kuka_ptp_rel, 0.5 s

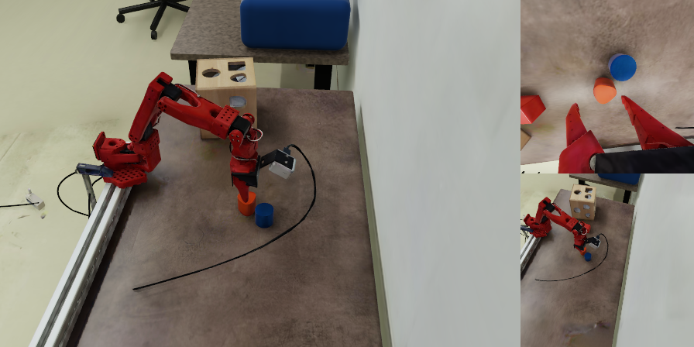R joints 14 27 -9 69 106, 235 -54 57, 3 -2 -100, 0 -100 2, 57. Camera 341 -739 728, -8 74 -67, 99 11 -1

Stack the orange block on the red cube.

PTP_REL {A1 0.39, A2 5.26, A3 -1.81, A4 -3.36, A5 0.78}
GRIP(56.8)
